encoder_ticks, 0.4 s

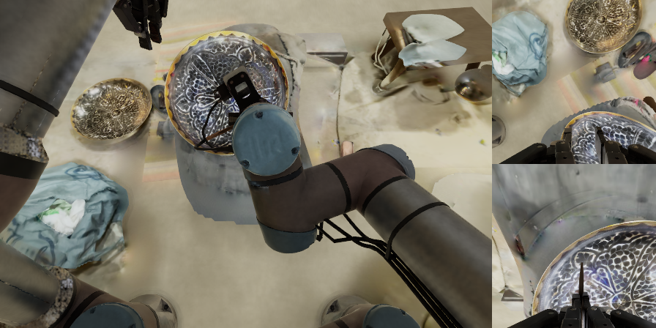R joints 111 -106 131 -156 -105 16, 434 -23 285, 69 -2 -72, 1 100 -2, 4. L joints 70 -76 61 -62 -89 94, 534 201 402, -21 9 -97, 89 -40 -23, 29. Camera 71 4 750, 46 1 -89, 1 -100 0
3305,843,3534,274,856,2227,4,2840,1181,2743,1340,1038,3121,29

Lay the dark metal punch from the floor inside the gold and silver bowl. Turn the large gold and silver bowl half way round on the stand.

3409,1009,3497,167,789,2310,0,2910,1159,2759,1337,1003,3157,28
